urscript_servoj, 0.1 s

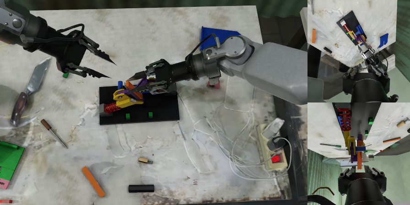R joints 31 53 -98 78 -97 -25 49, 485 39 173, -8 94 -32, -100 -8 2, 30. L joints 110 43 -75 -93 117 17 -62, 452 77 337, -8 -69 -72, 84 -43 32, 31. Camera 119 -7 996, 35 -2 -94, -5 -100 0
servoj([0.5324, 0.9232, -1.7100, 1.3626, -1.6855, -0.4353, 0.8502]) # right
rq_move(168) # right
servoj([1.9243, 0.7466, -1.3151, -1.6205, 2.0465, 0.2965, -1.0878]) # left
rq_move(166) # left

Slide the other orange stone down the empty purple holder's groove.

servoj([0.5352, 0.9145, -1.7094, 1.3640, -1.6813, -0.4375, 0.8619]) # right
rq_move(167) # right
servoj([1.9203, 0.7440, -1.3106, -1.6284, 2.0388, 0.2675, -1.0853]) # left
rq_move(144) # left
